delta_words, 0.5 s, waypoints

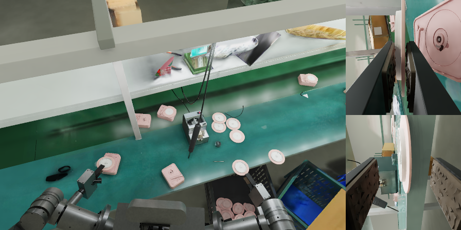R 457 1254 404, -35 12 93, 3 99 -11, 43. L -412 1156 428, 36 31 88, -11 95 -29, 7. Camera 1263, 0 82 57, 100 0 0

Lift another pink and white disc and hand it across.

R left 10 down 3 away 23 tipaway 4 tipleft 2 open 1 L right 2 down 20 tipaway 0 close 4
